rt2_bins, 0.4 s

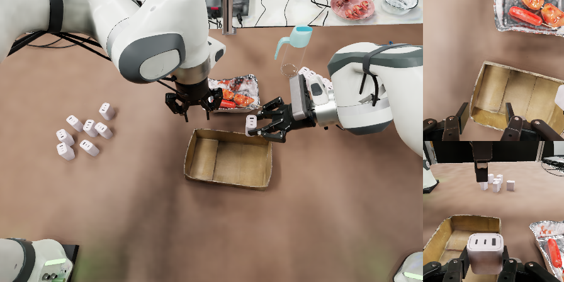R 387 -73 151, 4 88 -48, 100 -6 -1, 44. L 379 84 213, -2 1 -100, 13 -99 -2, 54. Camera 7 0 782, 46 7 -89, 4 -100 -5

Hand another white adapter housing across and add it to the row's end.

0 159 47 118 127 128 93 244 141 201 116 127 128 171 101
